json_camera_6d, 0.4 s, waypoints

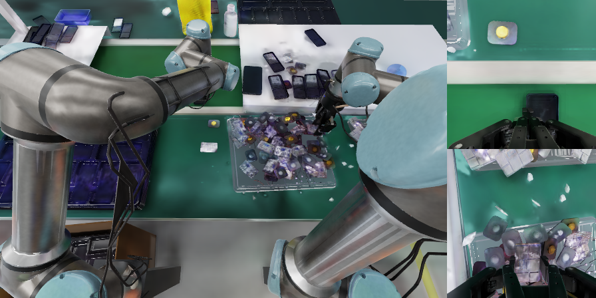R 348 -78 802, -7 60 80, -8 79 -60, 42. L -80 -231 945, -1 46 89, -100 0 0, 1. Camera 741, 1 -46 -89
{"right": {"position": [0.348, -0.078, 0.802], "rotation": [0.994, 0.105, 0.012, -0.076, 0.795, -0.602], "gripper": 0.042}, "left": {"position": [-0.080, -0.231, 0.945], "rotation": [-0.001, 0.887, -0.461, -1.000, -0.004, -0.004], "gripper": 0.001}}

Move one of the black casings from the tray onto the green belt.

{"right": {"position": [0.286, -0.097, 0.796], "rotation": [0.982, 0.184, -0.045, -0.174, 0.784, -0.595], "gripper": 0.002}, "left": {"position": [-0.080, -0.233, 0.943], "rotation": [-0.001, 0.888, -0.460, -1.000, -0.004, -0.004], "gripper": 0.017}}
